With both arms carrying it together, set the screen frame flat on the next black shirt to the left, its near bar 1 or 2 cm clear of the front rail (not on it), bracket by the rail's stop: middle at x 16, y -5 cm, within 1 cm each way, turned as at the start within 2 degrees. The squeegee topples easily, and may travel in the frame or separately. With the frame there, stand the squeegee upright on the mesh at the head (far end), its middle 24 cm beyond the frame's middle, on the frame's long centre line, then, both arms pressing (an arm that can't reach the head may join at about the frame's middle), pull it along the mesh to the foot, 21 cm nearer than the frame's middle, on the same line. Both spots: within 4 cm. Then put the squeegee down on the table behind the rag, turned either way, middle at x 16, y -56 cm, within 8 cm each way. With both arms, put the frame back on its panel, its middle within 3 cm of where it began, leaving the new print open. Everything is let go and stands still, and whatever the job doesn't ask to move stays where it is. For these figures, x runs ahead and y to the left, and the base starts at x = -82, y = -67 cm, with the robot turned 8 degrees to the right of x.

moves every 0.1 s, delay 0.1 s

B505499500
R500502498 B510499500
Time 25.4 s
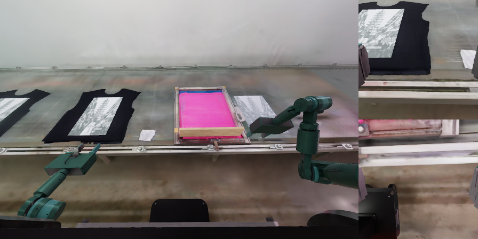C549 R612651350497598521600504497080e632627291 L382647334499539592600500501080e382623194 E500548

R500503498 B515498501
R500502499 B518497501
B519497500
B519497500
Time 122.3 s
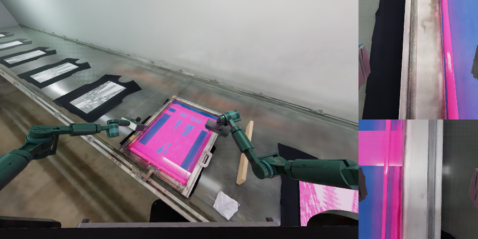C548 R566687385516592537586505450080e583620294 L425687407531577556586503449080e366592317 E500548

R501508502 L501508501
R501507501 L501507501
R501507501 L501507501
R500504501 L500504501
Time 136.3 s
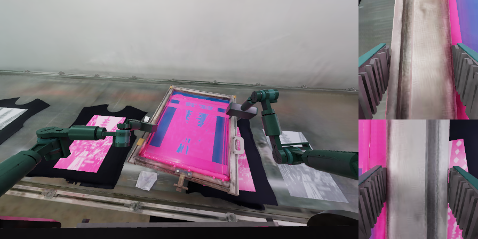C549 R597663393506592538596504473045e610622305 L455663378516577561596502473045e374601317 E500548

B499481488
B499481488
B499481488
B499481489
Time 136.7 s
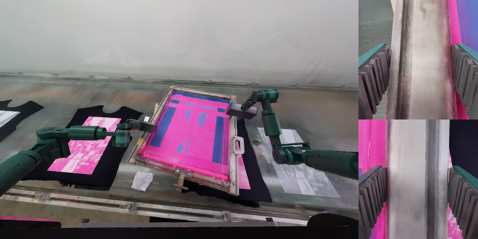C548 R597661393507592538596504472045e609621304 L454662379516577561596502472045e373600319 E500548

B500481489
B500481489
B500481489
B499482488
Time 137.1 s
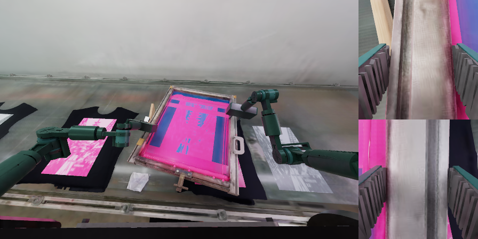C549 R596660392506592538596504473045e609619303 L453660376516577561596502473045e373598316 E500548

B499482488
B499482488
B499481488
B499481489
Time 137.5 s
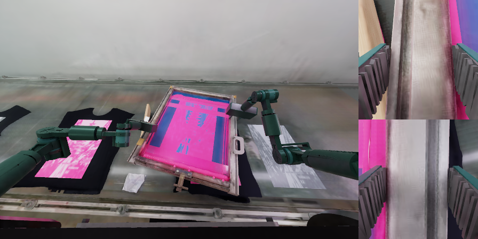C549 R599664393506592538596504474045e613624304 L457664376515577561596502474045e377603315 E500548

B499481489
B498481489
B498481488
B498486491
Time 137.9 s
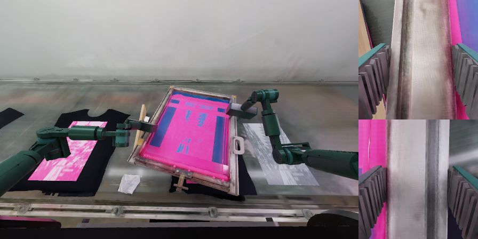C548 R595660396506592538596504474045e609620308 L453660379515577562596502474045e373599318 E500548

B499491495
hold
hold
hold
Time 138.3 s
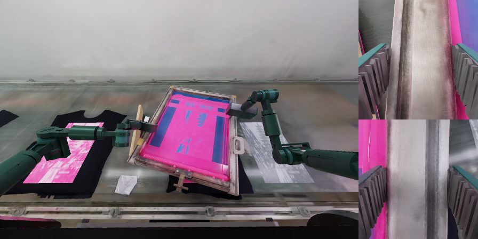C548 R592662398506592538596504474045e606622310 L450662382515577561596502473045e370601321 E500548

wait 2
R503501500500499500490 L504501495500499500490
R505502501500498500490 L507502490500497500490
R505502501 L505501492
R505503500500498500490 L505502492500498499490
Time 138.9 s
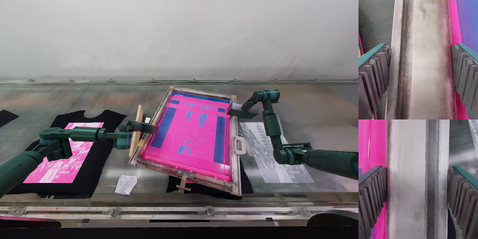C548 R593662399505592538597504476045e607622309 L451663379514578562597502476045e372602320 E500548

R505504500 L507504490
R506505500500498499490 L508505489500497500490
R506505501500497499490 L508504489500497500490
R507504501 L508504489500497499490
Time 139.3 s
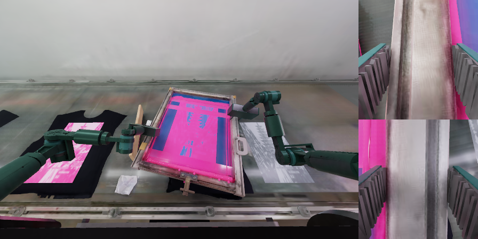C548 R595664399504592538598504478045e609622309 L453664375512577562598503478045e375604320 E500548

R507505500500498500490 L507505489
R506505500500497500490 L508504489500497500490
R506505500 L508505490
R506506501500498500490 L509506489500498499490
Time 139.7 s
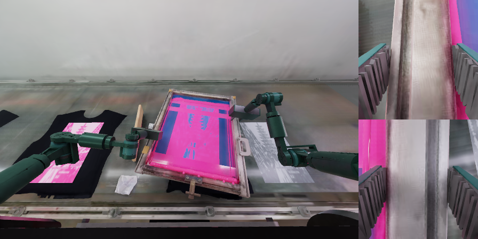C548 R598666399503592539598504482045e611623308 L457666370509577563598503482045e380607319 E500548

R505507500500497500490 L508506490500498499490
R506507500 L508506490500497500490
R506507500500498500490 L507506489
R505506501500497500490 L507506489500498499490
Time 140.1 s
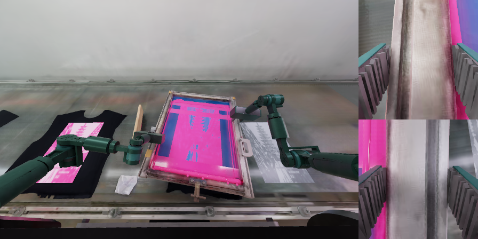C548 R600669399501592539599505485045e614624307 L460669366507577563599503485045e385610317 E500548

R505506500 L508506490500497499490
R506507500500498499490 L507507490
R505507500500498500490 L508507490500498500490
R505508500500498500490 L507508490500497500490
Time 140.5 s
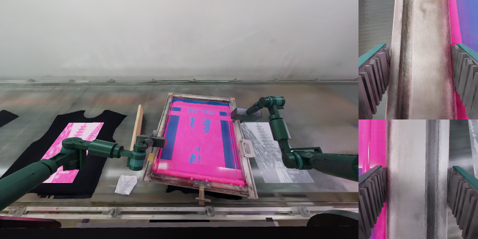C548 R601672399500592539599505488045e615624306 L463672362506577563599503488045e389612315 E500548

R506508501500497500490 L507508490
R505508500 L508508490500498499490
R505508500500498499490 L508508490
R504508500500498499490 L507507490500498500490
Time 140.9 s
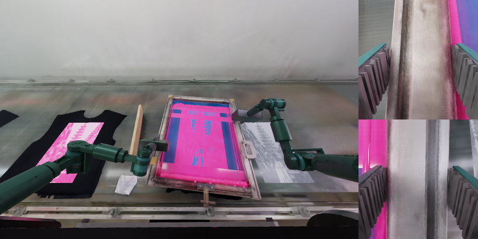C548 R603675400499592539599505491045e617625305 L466675358504577564600502491045e394615313 E500548

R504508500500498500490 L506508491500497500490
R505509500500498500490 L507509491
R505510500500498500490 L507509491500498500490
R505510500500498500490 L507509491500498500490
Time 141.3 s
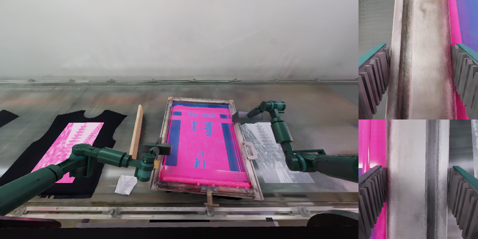C548 R605679400498592539600505494045e618625304 L469679355502577564600503494045e398617310 E500548

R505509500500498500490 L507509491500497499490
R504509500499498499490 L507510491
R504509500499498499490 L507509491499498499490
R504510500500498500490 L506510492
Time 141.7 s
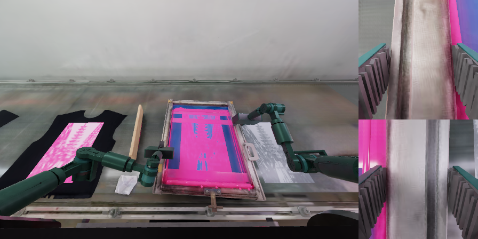C548 R606683400497593538600505496045e619626303 L472682351500577564600503496045e402619307 E500548

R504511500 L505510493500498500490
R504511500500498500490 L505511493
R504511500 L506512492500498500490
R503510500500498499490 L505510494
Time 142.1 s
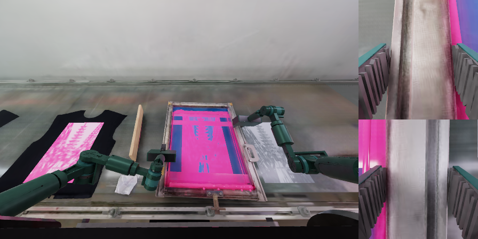C548 R608688400496592538600505498045e620626302 L474687348499577564600503498045e406621305 E500548

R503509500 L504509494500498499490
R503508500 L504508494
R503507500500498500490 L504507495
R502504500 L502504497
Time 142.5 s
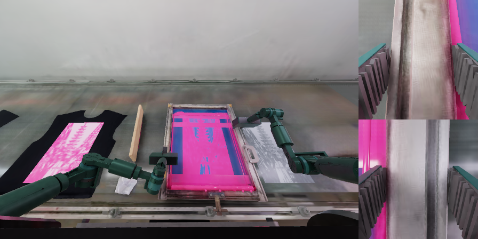C548 R608691400495592538600505500045e620626302 L476690346498577564600503500045e408622302 E500548

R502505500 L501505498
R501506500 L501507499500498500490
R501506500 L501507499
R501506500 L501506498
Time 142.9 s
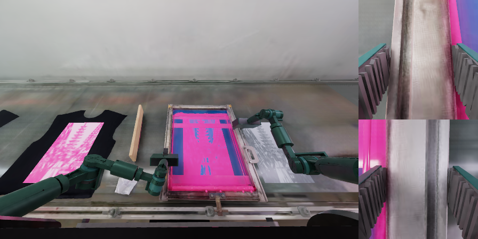C548 R609693400495592538600505501045e620626302 L476692346498577564600503500045e409622301 E500548

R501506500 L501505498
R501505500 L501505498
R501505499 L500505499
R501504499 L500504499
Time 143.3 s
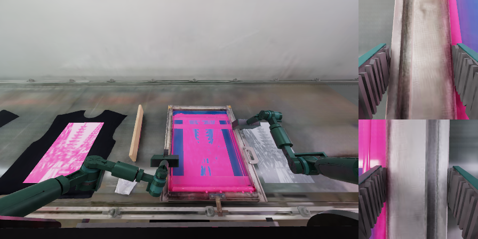C548 R609695400495592538600505501045e620626301 L477695345497577564600503501045e410623300 E500548

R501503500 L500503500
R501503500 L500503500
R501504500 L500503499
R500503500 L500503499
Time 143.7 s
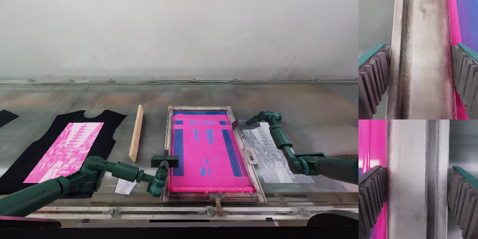C548 R609697400495592538600505501045e620627301 L477696345497577564600503501045e410623300 E500548

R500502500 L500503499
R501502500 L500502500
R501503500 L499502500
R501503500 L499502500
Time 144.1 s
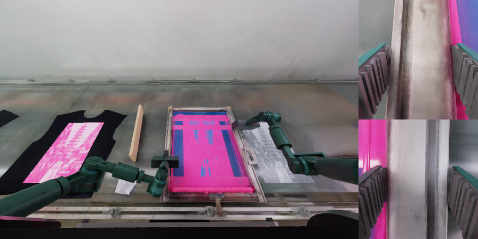C548 R609698400495592538600505501045e620627301 L477697345497577564600503501045e411624299 E500548

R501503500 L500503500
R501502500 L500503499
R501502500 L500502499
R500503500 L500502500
